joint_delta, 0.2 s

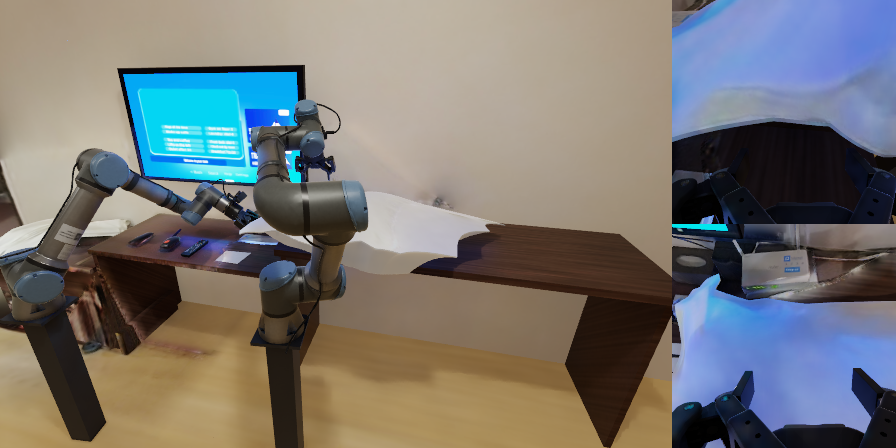R joints -72 -55 -112 -76 81 14, 380 -513 279, 47 -2 -88, 1 -100 2, 88. L joints -122 -131 -89 -14 45 43, 485 -226 5, -2 -82 -57, -100 2 1, 88. Camera -903 -745 639, 91 11 -39, 12 -99 0

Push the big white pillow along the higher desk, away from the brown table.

L485496510509513477500
